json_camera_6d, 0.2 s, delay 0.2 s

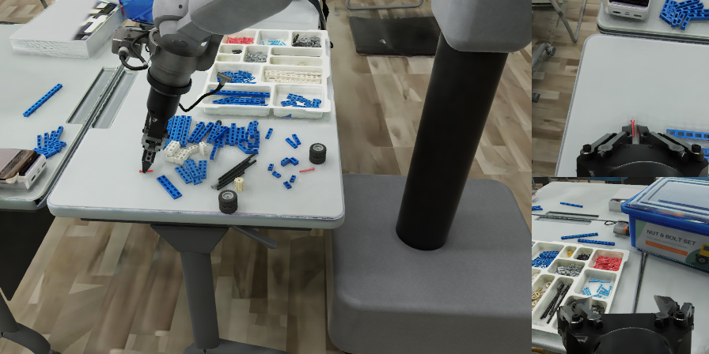R 121 -468 1255, -79 55 28, -17 -62 76, 88. L -212 -17 891, -34 74 58, -8 -64 77, 6. Camera 568, 0 -77 -64
{"right": {"position": [0.121, -0.468, 1.255], "rotation": [-0.593, -0.555, -0.584, -0.169, -0.623, 0.764], "gripper": 0.088}, "left": {"position": [-0.212, -0.017, 0.891], "rotation": [-0.936, -0.217, -0.276, -0.079, -0.636, 0.767], "gripper": 0.006}}

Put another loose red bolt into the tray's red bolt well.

{"right": {"position": [0.121, -0.468, 1.255], "rotation": [-0.593, -0.555, -0.584, -0.169, -0.623, 0.764], "gripper": 0.088}, "left": {"position": [-0.211, -0.024, 0.885], "rotation": [-0.936, -0.217, -0.276, -0.079, -0.636, 0.767], "gripper": 0.000}}
